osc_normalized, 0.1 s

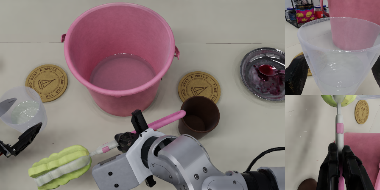R 245 -18 150, 36 52 -77, 67 43 60, 2. L 311 185 94, 77 -63 -9, -63 -77 1, 75. Camera 82 -59 693, 42 2 -91, 4 -100 0

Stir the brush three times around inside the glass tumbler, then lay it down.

[-0.016, -0.003, -0.078, 0.045, 0.068, -0.079, 1.00, 0.000, 0.000, 0.000, -0.003, 0.000, 0.001, 0.17]
